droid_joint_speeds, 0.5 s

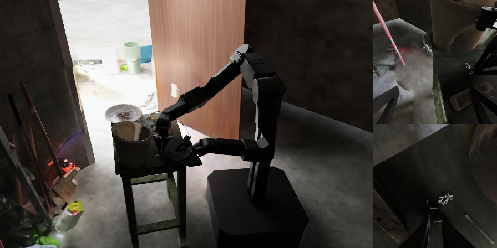R joints -48 -4 46 -44 -27 35 57, 533 91 15, 16 41 -90, 93 -36 0, 16. L joints -4 -4 1 104 6 -1 -33, 445 216 74, 93 -3 -38, -3 -100 2, 99. Camera 542 1570 1211, -9 -82 -56, -99 11 0

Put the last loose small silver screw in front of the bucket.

[0.00, 0.05, -0.04, -0.15, -0.09, -0.01, 0.16, 0.83, 0.00, 0.00, 0.00, 0.00, 0.00, 0.00, 0.00, 0.01]
